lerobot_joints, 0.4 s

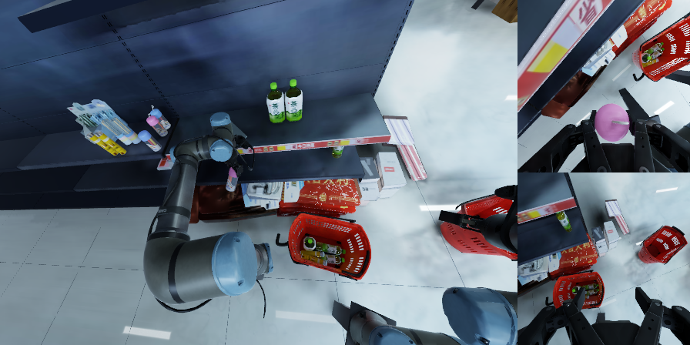R joints -74 -55 -112 -79 83 15, 373 -367 1023, 45 -1 -89, -1 -100 0, 87. L joints -59 -84 -104 -90 98 53, 398 429 875, -17 2 -98, -38 -92 5, 55. Camera 71 4 1596, 42 35 -84, 38 -90 -19
{"right_j1.pos": -73.7, "right_j2.pos": -54.8, "right_j3.pos": -111.7, "right_j4.pos": -78.8, "right_j5.pos": 83.4, "right_j6.pos": 15.3, "right_grip.pos": 100, "left_j1.pos": -59.0, "left_j2.pos": -83.8, "left_j3.pos": -103.9, "left_j4.pos": -90.4, "left_j5.pos": 97.9, "left_j6.pos": 53.1, "left_grip.pos": 63}

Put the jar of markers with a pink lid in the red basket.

{"right_j1.pos": -73.7, "right_j2.pos": -54.8, "right_j3.pos": -111.7, "right_j4.pos": -78.8, "right_j5.pos": 83.4, "right_j6.pos": 15.3, "right_grip.pos": 100, "left_j1.pos": -72.5, "left_j2.pos": -86.9, "left_j3.pos": -113.0, "left_j4.pos": -85.6, "left_j5.pos": 98.9, "left_j6.pos": 52.4, "left_grip.pos": 39}
